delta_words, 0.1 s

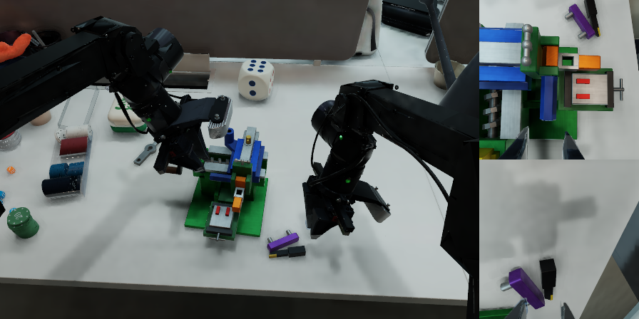R 128 552 347, -25 93 -26, 11 -24 -96, 26. L -65 462 423, 50 86 -9, -16 -1 -99, 26. Camera 616, 0 73 68, 100 0 0

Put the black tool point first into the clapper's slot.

R left 3 down 7 near 3 tipaway 3 cw 1 tipleft 2 close 4 L right 0 open 1
